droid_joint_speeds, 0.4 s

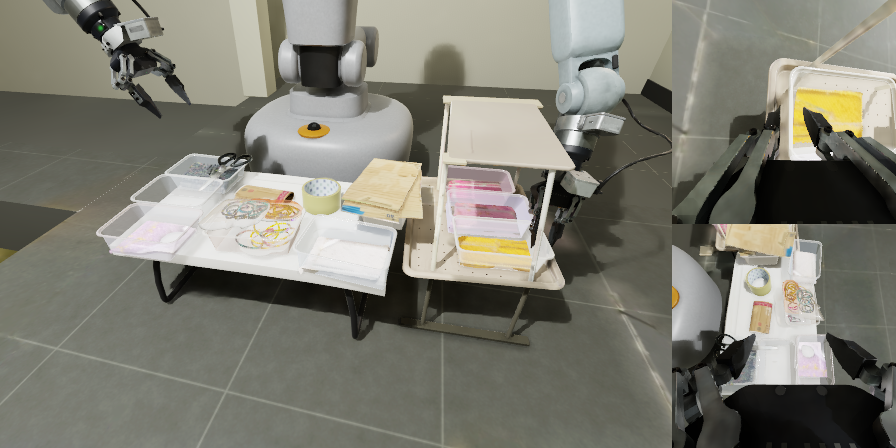R joints 26 35 -65 87 38 -16 -61, 508 -142 242, 3 57 -82, 100 3 5, 91. L joints 146 27 -45 -66 -128 -2 22, 464 566 7, 51 -13 -85, 7 -98 19, 30. Camera 1086 309 450, -79 -20 -58, -24 97 -1

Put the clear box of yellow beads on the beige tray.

[0.00, 0.00, 0.00, 0.00, 0.00, 0.00, 0.00, 0.00, -1.07, -0.50, 0.47, -0.24, 0.57, 0.42, 0.00, 0.13]
